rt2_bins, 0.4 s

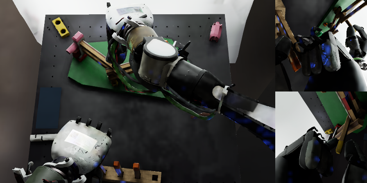R 550 42 127, -2 76 -65, -100 1 5, 16, tips 41 91 65, 42 50 70, 23 74 2, 36 73 -13, 47 71 -29. L 290 70 119, -13 -48 -87, 98 -22 -3, 9, tips 35 -89 74, 32 -51 76, 25 -73 17, 41 -70 5, 56 -67 -8. Camera 153 -24 854, 38 1 -93, -4 -100 -3

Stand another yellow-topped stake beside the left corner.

0 128 128 130 128 128 128 195 128 128 128 128 128 128 128 128 128 128 128 128 128 128 128 128 128 129 128 128 128 255 128 128 128 128 128 128 128 128 128 128 128 128 128 128 128
